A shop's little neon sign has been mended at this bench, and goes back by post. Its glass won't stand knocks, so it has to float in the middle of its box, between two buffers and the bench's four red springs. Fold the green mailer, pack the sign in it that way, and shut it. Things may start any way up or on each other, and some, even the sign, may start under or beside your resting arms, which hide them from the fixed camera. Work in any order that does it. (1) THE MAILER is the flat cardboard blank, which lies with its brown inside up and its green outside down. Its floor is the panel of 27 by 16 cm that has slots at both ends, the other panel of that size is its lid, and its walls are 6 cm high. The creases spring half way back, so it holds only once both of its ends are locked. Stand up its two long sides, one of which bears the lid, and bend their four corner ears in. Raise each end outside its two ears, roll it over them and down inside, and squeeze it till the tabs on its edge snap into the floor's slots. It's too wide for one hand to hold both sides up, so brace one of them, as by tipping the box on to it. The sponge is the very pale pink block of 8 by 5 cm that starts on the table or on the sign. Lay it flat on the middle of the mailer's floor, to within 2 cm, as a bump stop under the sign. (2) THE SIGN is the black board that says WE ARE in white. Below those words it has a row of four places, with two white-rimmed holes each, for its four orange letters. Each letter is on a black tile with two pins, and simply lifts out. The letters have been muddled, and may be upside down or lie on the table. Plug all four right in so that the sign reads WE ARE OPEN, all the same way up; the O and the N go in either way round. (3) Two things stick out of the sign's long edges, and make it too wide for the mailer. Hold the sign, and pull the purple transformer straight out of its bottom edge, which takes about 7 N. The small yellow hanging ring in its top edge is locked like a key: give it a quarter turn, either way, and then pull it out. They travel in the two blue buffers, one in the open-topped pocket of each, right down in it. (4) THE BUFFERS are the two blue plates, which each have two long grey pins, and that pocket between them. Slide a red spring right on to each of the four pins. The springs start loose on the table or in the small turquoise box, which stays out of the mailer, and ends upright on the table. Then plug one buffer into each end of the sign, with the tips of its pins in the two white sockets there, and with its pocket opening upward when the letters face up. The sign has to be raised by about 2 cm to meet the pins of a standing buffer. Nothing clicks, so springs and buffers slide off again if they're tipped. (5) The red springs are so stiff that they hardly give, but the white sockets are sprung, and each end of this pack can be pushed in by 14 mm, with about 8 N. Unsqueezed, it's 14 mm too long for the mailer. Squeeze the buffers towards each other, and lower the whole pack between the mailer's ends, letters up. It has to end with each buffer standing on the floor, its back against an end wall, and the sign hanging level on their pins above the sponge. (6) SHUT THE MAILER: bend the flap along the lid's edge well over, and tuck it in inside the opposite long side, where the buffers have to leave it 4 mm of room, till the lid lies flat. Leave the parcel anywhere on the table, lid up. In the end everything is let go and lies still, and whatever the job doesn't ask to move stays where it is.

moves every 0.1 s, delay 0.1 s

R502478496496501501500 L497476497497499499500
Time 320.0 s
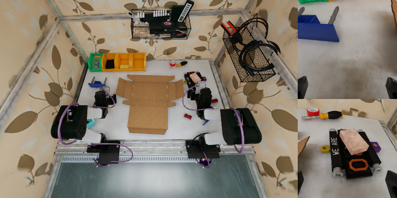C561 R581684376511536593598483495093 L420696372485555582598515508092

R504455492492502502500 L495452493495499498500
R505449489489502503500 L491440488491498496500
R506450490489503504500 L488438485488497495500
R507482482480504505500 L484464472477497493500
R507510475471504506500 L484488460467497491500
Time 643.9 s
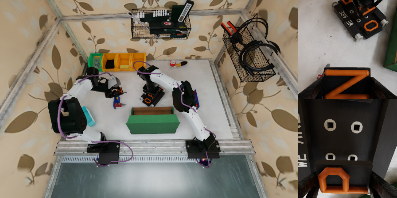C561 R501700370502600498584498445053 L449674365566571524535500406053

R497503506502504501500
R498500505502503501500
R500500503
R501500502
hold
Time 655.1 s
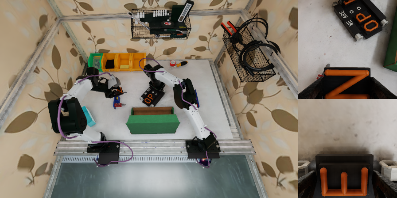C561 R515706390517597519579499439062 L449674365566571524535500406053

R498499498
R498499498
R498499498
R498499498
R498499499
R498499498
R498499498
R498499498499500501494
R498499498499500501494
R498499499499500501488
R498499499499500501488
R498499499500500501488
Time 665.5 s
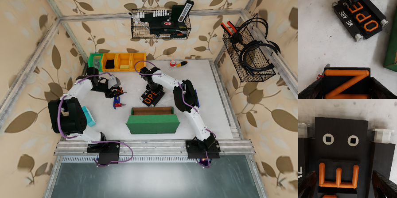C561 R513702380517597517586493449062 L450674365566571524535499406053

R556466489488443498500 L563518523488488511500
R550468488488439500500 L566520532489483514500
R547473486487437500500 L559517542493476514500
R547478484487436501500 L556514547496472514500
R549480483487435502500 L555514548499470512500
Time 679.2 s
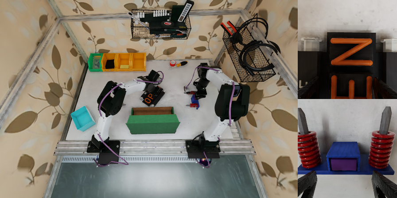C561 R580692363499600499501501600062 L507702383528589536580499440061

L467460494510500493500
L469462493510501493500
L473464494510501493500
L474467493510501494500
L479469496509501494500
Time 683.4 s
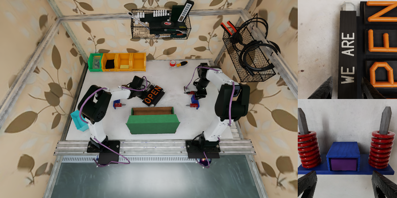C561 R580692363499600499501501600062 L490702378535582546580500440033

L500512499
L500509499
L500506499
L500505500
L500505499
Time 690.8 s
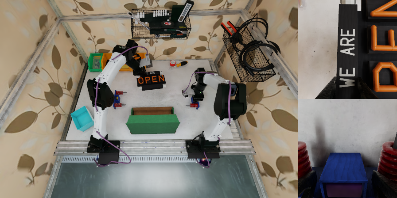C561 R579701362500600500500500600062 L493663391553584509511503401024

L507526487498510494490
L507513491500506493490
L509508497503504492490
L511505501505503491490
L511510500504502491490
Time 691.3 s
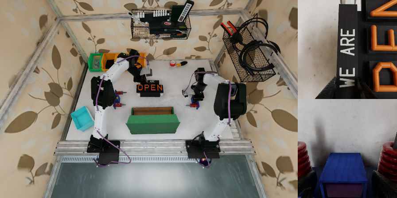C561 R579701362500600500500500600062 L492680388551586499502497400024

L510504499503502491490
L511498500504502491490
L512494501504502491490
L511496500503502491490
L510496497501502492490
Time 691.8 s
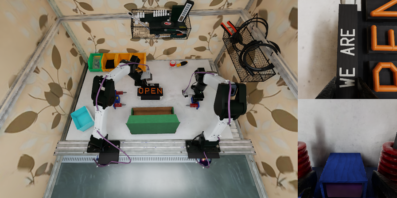C561 R579701362500600500500500600062 L492691388552585500502499400024

L510494497501502492490
L510493497500502493490
L510494496500502493490
L510495495499502493490
L509497494498501493490
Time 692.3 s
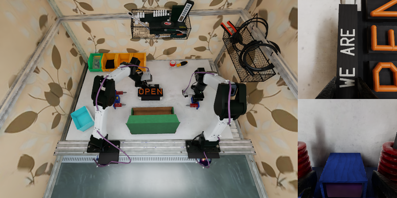C561 R579701362500600500500500600062 L493695389553585502501502400024

L509498493498501494490
L509496494498502494490
L509493494497502494490
L510490494497501494490
L510490494497501494490
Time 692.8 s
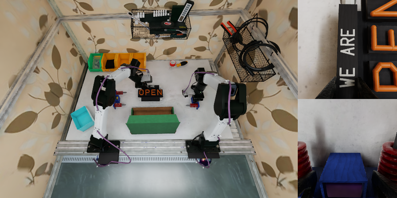C561 R579701362500600500500500600062 L492697389553585503501502400024

L510488494498501494490
L509488494498501494490
L509488494497501494490
L509489493497502494490
L509489492497502494490
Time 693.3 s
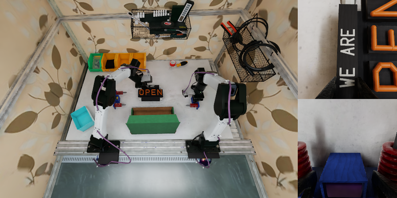C561 R579701362500600500500500600062 L493697390553585503501503400024

L509488492497501494490
L509489492497501494490
L509489492497501494490
L509488492497501494490
L509488493497502494490
L509487493497502494490
L509487492497501494490
R500500500500500500460 L509488493497501494490
R500500500500500500460 L509487493497501494490
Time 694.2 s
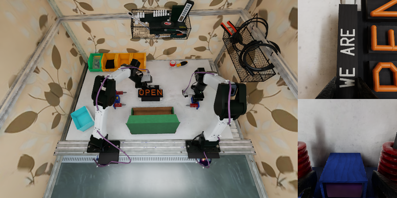C561 R579701362500600500500500600055 L493698390553585503501503400024

R500500500500500500460 L509487492497501494490
R500500500500500500460 L509487493497501494490
R500500500500500500460 L509487493497502494490
R500500500500500500460 L509487493497502494490
L509487493497501494490
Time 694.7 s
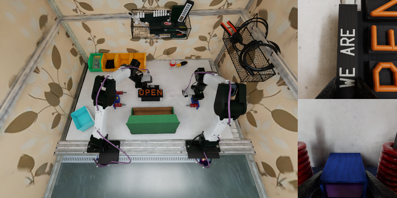C561 R579701362500600500500500600044 L493698390553585503501503400024

L509487492497501494490
L509487493497501494490
L509488492497501494490
L509488493497501494490
L509488493497501494490
L509487492497502494490
L509487492497502494490
L509487492497501494490
L509487492497501494490
L509487492497501494490
L509487492497501494490
L509487493497501494490
L508488493497501494490
L507489494497501496490
L505490495498501497490
L505490495498501497490
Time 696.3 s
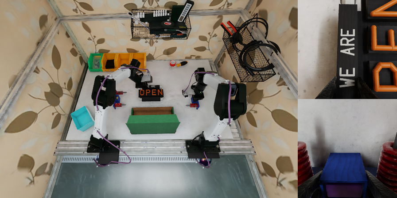C561 R579701362500600500500500600044 L494697389556583502500502400024

L505490495498501497490
L505490495498501497490
L504491495498500497490
L504491495
L503491496
L503492496
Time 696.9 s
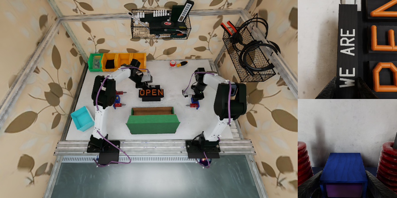C561 R579701362500600500500500600044 L494697389557582501500501400024

L503492496
L503492496
L502492497
L502492497
L502492497
L502492497
L502493497
L502493498
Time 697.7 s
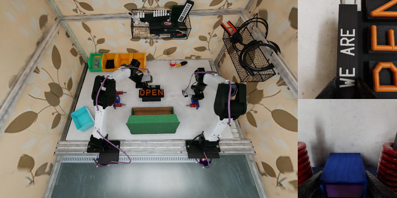C561 R579701362500600500500500600044 L494697388557582500500501400024

L502493498
L501493498
L501493498
L502493498
L502493498
L501493498
L501493498
R497482501 L502493498
R494463502 L501493498
R480463508 L501493498
R468466515502500501490 L501493498
R462478516 L501493498
R460488514 L502493498
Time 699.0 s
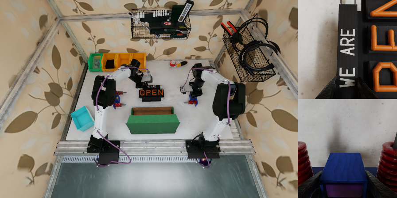C561 R572693366500600502497498600044 L494696388557582500500500400024

R460495514498504501490 L501493499
R461498516498505501490 L501493499
R459497518499504502490 L501493500
R458494518500504502490 L502493500
R460493518500504502490 L502493500
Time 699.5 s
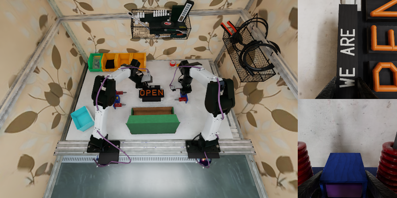C561 R556692372500600501496499600044 L494697388557582500500499400024

R472494513500504502490 L501493500
R482505508499504502490 L501493500
R491513504498504502490 L501493500
R494518504498504501490 L501493500
R494519506499503502490 L501493500
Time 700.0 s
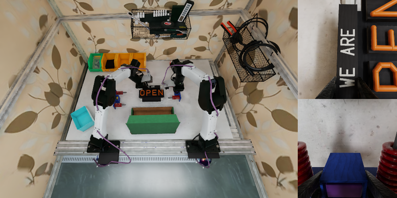C561 R547693375500600501496499600044 L494697388557582500500499400024

R495515506500503502490 L501493500
R492509505501502502490 L501493500
R490506503 L501494500
R488505501 L501496501
R487505501
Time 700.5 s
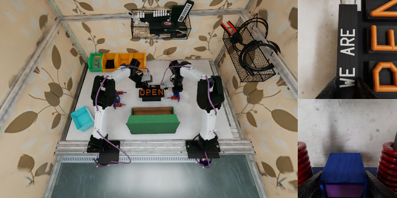C561 R545697376500600502498498600044 L495695388558581500501500400024

R487504502
R487502503 L500502500
R490501505 L501502501
R492499506501502502490 L501502501
R495498507501502502490 L500502501
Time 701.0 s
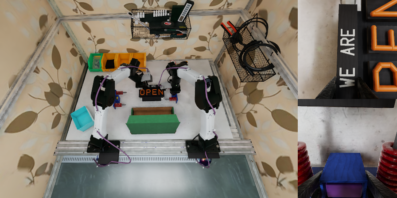C561 R542698375500600500498500600044 L495694388558581500501500400024

R496497508502502502490 L500502501
R496497508502502502490 L500502501
R496496508502501503490 L500502501
R496496508502501502490 L500502501
R496496508502501502490 L500502501
R496496508502501502490 L500502501
R496496508502501502490
R496496508502501503490
R496497507501501502490
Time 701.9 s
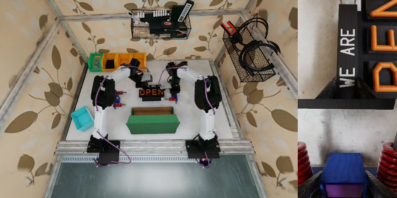C561 R542698375500600500498500600044 L495694388558581500501500400024

R497498505
R498500503
hold
hold
hold
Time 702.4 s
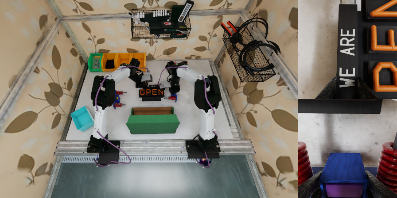C561 R541698376499600501498499600044 L495694388558581500501500400024

R498497499
R497494498
R496491497
R496489495500501500490
R496490495
R497492495
R499492497
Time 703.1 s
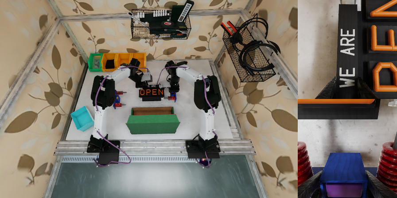C561 R540697376499600501499499600044 L495694388558581500501500400024

R500492499
R500492499
R500492499
R500492499
R500492499
R500492499
R500492499
R500493500
R500493500
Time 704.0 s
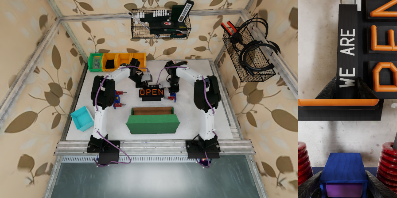C561 R540697375499600500500500600044 L495694388558581500501500400024

R500493500
R500493500
R500493500
R500493500
R500493500
R500493500
R499493500
R499493501
R499493501
R499493501
R499494501
R499494501
R499494501
R499494501
R499494501
R499494501
R499494501
R500495501
R500497501
hold
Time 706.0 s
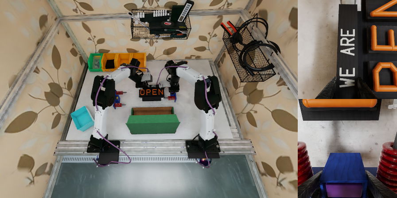C561 R539695375499600501500499600044 L495695388558581500501500400024

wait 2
R509502501
R518503501499501500490
R525505500
R530507498
R526509496497499500490
R510510496497498500490
R496510496498497500490
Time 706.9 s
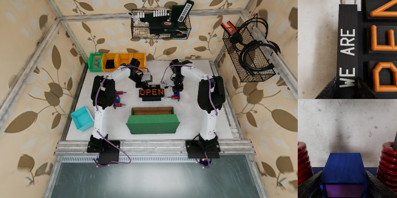C561 R546694376499600501503499600044 L495695388558581500501500400024

R490510495498497500490
R489510496498497500490
R489510497498498500490
R491510498
R491510499
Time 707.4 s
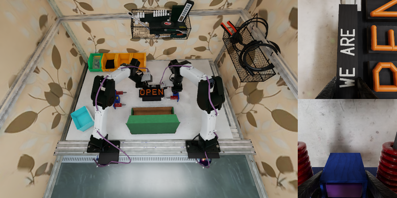C561 R544694375499600501500499600044 L495695388558581500501500400024

R490510500
R491510500
R494511500
R498513499497500500490
R500514499496500500490
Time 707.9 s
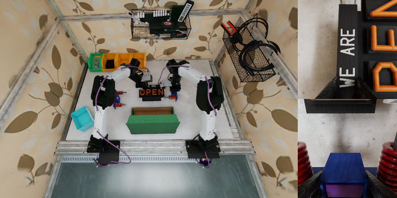C561 R541693376498600503500497600044 L495695388558581500501500400024

R500515498496500500490
R500515499496500499490
R501515499496500499490
R501515499496500499490
R501515499496500499490
R501515498496500499490
R501515499496500499490
R501515499496500499490
R501515499496500499490
R501515499496500499490
R501515499496500499490
R501515499496500499490
R501513498497500499490
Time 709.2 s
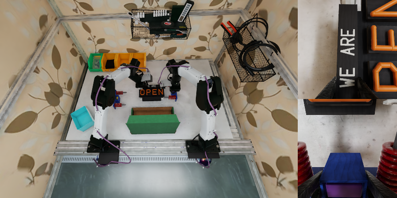C561 R541694376498600502500498600044 L495695388558581500501500400024

R500508499
R500502499
R501502500
R501502500
R501502500
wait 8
R500502499
R500502498
